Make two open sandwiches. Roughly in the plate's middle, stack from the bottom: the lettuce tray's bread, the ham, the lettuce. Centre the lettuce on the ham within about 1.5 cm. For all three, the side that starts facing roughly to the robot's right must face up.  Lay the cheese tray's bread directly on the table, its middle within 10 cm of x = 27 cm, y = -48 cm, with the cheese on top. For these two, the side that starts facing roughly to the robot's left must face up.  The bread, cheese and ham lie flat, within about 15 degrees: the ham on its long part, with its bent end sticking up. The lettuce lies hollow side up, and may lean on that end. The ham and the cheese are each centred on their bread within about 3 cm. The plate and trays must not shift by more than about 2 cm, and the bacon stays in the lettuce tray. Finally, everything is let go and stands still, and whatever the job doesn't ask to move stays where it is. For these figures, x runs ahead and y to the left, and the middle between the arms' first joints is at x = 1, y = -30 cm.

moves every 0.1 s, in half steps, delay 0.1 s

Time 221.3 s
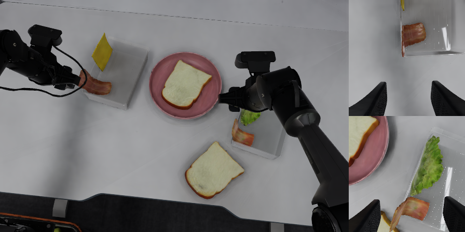C568 R546693336490595529599514490064 L430695356521596517593486466045

R538480494503530536500 L519540558496504499500
R516484500505514519500 L513520530
R503488504506504511500 L508506515
R499490504505500505500 L507500505
R499490506 L507498503
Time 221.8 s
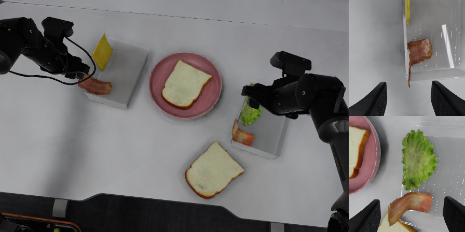C568 R549692335482593531595525480064 L431699361521597515593486466045

R499490506 L507500503
R499490506 L507500503
R499490504 L506500501
R501492504
R501494504
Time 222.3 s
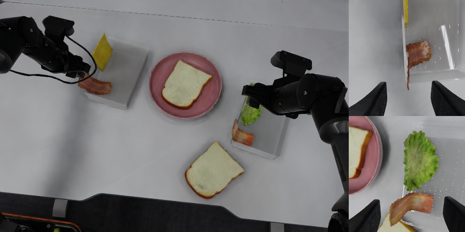C568 R549691336481593532595526481064 L432699362522596515592485465045

R500496502
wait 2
L502514502
L507530505
L511548506
L514562510
L510558511
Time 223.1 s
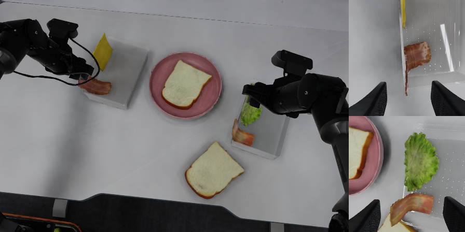C568 R549691336481593532595526481064 L434705362522597514592484464045

L507548509
L505528505
L503514504
L500506502
L498504500
